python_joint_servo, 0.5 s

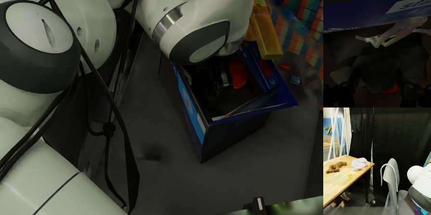R joints 41 77 -52 -110 89 130 -159, 524 -149 -262, -1 0 -100, 100 7 -1, 60. Camera 0 23 810, 40 -5 -91, -14 -99 -1
arm.servo_j([0.714, 1.337, -0.913, -1.920, 1.548, 2.264, -2.766])
arm.gripper.move(0.060)

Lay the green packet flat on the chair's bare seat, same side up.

arm.servo_j([0.829, 1.117, -1.154, -2.092, 1.357, 2.109, -2.682])
arm.gripper.move(0.020)
